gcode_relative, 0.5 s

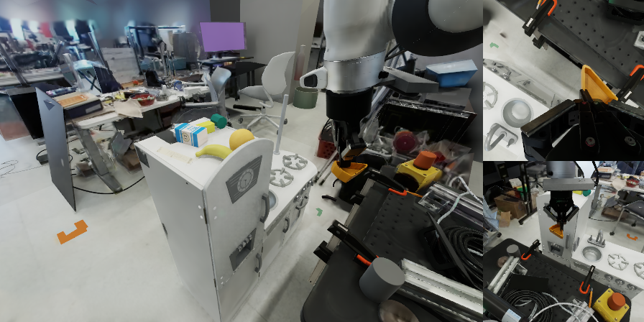R 404 48 126, -19 -16 -97, -63 77 0, 2. Camera 313 466 373, 58 -58 -57, -70 -71 1

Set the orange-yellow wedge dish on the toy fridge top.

G91 G1 X54.6 Y7.6 Z20.9 A-0.2 B0.1 C-8.9 S0.4
